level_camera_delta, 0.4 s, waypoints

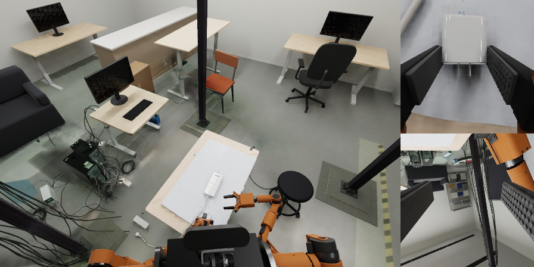R 145 1205 513, -95 30 3, -8 -17 -98, 71. L 39 1433 481, 21 90 38, 96 -11 -27, 47. Camera 1457, 0 73 68, 100 1 0

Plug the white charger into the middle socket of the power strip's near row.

R499501497500500500500 L499490498499500500456
